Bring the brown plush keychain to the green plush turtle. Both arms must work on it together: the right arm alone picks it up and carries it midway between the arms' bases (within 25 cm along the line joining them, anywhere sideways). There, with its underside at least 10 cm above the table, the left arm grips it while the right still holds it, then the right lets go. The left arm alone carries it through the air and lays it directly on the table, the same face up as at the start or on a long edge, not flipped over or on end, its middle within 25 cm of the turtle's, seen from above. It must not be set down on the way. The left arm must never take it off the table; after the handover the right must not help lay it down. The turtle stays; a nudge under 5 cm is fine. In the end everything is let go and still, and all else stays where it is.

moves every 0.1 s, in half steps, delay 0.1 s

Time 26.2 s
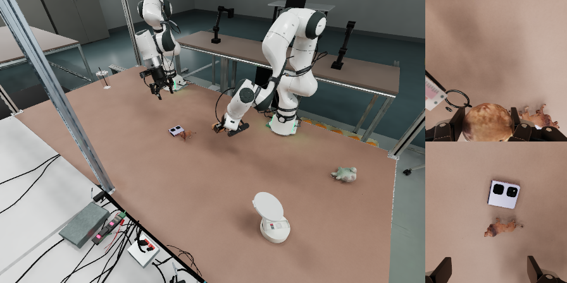C541 R432652519523595481563501578089e407561649 L511685482470585543417500443057e600554515

R499500508 L593500475494520499490
R499502506 L603500474494522499490
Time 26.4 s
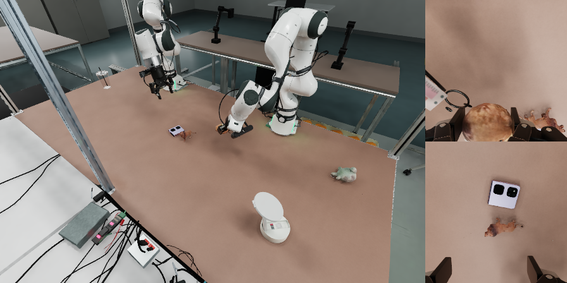C541 R432652519523595481563501578089e407561649 L516685479472585544415500447057e601553515

R499504506 L588498478496518501490
R501504506 L589498476496518501490
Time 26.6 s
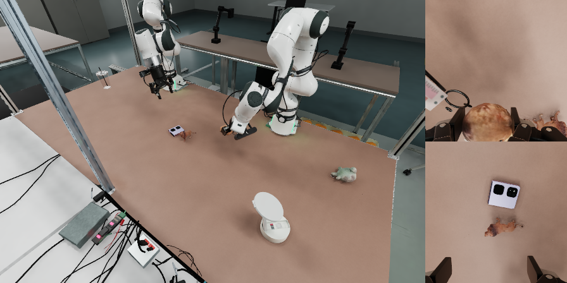C541 R432651519523595481563501578089e407561649 L522686477474585545413500451057e602553515

R501504506 L593500475496520499490
R501504506 L603502474496522499490
